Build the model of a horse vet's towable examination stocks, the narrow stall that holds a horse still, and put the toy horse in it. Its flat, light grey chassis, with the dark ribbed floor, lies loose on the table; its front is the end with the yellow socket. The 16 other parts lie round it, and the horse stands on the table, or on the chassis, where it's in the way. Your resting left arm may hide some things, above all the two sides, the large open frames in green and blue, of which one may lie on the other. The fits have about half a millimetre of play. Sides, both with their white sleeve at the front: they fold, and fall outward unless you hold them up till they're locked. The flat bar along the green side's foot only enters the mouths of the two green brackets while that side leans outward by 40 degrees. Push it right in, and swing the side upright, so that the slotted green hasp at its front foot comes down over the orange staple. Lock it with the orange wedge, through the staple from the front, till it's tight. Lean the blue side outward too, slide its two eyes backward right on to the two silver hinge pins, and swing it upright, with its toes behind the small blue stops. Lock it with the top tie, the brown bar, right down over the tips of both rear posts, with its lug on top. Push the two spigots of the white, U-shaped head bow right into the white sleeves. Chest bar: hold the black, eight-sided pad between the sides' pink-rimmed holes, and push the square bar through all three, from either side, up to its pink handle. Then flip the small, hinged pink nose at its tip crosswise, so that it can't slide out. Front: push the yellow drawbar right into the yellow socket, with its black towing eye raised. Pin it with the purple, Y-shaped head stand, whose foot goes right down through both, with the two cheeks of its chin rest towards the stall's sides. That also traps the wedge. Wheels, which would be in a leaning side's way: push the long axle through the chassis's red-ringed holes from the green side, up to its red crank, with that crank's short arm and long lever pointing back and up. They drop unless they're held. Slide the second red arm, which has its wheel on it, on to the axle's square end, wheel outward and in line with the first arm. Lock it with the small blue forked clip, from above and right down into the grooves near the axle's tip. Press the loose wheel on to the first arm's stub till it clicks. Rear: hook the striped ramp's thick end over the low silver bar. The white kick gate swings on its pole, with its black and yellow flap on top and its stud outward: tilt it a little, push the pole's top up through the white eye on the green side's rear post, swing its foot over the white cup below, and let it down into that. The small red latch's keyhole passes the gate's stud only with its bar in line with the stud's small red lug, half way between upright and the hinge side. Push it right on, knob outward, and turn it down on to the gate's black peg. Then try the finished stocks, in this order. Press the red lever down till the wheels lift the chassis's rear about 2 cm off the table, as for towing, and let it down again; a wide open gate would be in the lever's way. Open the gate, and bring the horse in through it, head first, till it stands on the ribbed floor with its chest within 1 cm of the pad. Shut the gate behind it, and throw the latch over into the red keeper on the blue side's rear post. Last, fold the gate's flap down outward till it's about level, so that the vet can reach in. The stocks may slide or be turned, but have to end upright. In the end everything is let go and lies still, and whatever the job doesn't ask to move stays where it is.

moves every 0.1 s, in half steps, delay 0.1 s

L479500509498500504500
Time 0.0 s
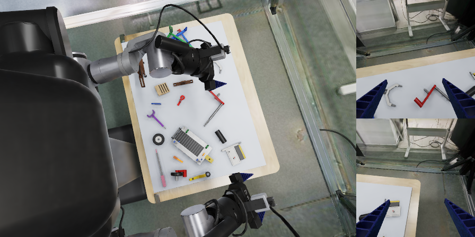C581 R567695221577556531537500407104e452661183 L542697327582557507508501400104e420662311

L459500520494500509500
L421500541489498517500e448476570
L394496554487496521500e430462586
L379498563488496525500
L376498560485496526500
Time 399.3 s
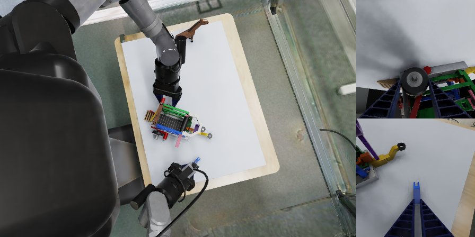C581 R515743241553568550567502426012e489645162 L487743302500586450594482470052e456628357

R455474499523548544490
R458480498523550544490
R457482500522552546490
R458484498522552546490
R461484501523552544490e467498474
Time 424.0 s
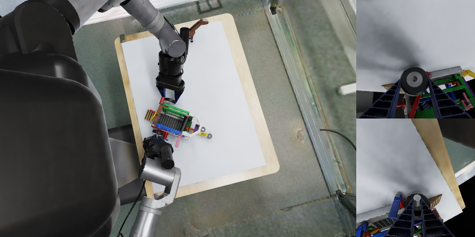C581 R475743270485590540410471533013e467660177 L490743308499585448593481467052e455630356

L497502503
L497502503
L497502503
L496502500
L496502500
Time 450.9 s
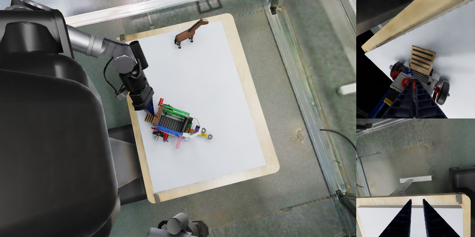C581 R511714189522596484403521489023e481622136 L471738291523580444529549582006e399644338

hold
hold
L497500503498514499500
L494500509498528499500
L494502519503544499500
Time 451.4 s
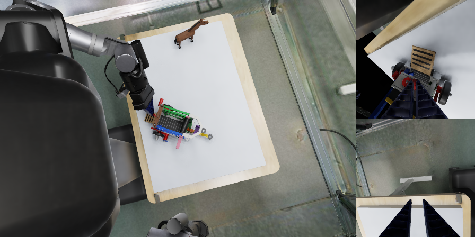C581 R511714189522596484403521489023e481622136 L471738291520579442535550579007e401644340

L495502524505554498500
L497500523515552489500
L500502522524548479500
L501500518524546473500
L504498517524544469500
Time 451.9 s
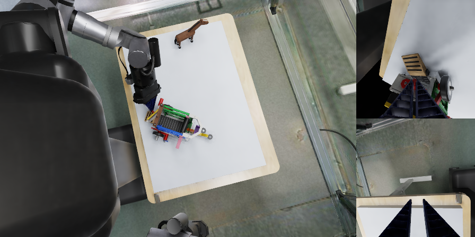C581 R511714189522596484403521489023e481622136 L470738297503586448571535561007e411643347

L504498517522542466500
L505498515519542464500
L507498514515544463500
L507500514513544462500
L507500514509542463500
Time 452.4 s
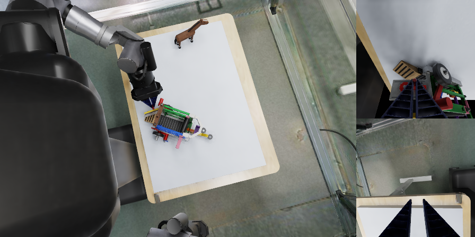C581 R511714189522596484403521489023e481622136 L471738301514591462596497529007e409639350

L508498512507540462500
L508500512503534467500
L507500509501530470500
L507502509499526476500
L507502509498522480500
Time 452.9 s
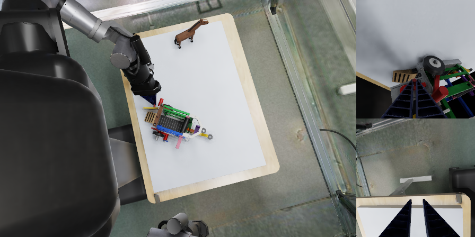C581 R511714189522596484403521489023e481622136 L474738304530585457593464494007e408634354

L507502509499520482500
L506502507500518485500
L506502507498516484500
L508502507496516483500
L506502507495516485500
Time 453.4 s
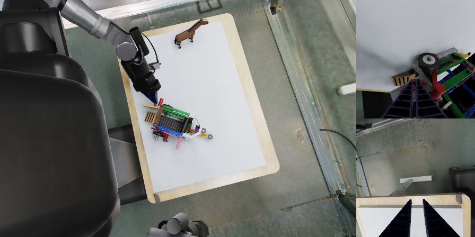C581 R511714189522596484403521489023e481622136 L475738305535579450584450479007e410634355

L508500507494518483500
L508500507492520482500
L508502507492518484500
L509502506495514487500
L507502505496510490500
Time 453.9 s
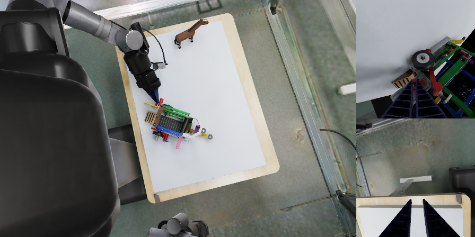C581 R511714189522596484403521489023e481622136 L477737305536570438570436469007e409639350

L505500504498504495500
L503500503
hold
hold
hold
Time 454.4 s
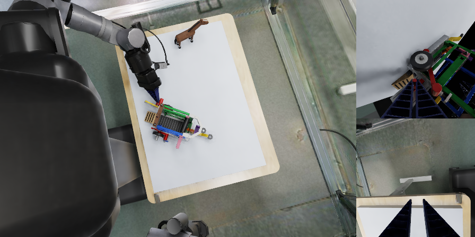C581 R511714189522596484403521489023e481622136 L478738306537568436567433467007e410641349

hold
L501500503500500500514
L501500503500500500508
hold
hold
hold
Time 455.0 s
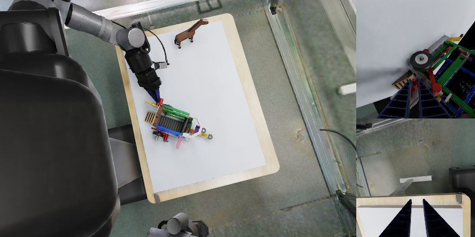C581 R511714189522596484403521489023e481622136 L478738306537568436567433467015e410641349

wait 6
L492484514
L482470527
L481462553510502497500
L485458569519502497500
L511476595541504491500
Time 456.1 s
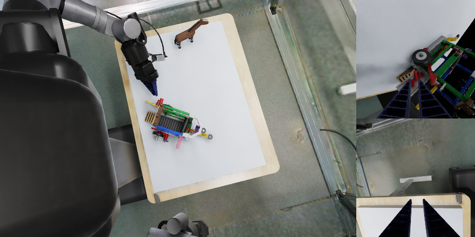C581 R511714189522596484403521489023e481622136 L475731315537570439566434464015e407634353

L530494607557506487500
L536496597557508487500
L530498581550508488500
L526500564541506491500
L521500554533506492500
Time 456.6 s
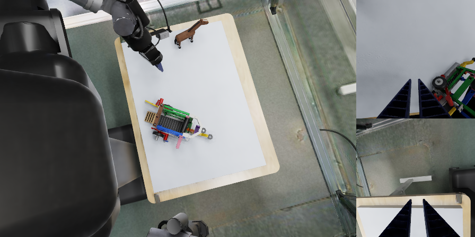C581 R511714189522596484403521489023e481622136 L482730341543587476558453434015e407621361

L522500558533506492500
L525500566538504492500
L527500578545504490500
L530498586548504487500
L530498586548502487500
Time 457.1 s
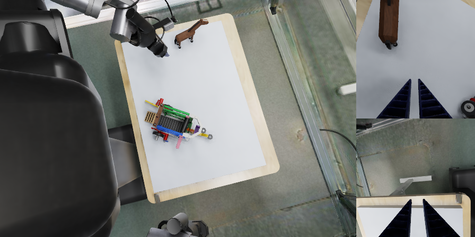C581 R511714189522596484403521489023e481622136 L489730360550586507551477417015e404626357

L527502582545502490500
L518502557531502493500
L513500538519500495500
L506500517510500497500
L503500503
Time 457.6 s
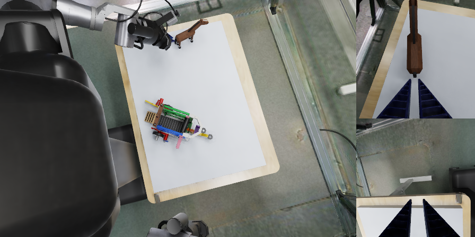C581 R511714189522596484403521489023e481622136 L494730376556577531549500413015e402637348

hold
hold
L501506498500500500507
L501512498500500500507
L502514496
L502514496
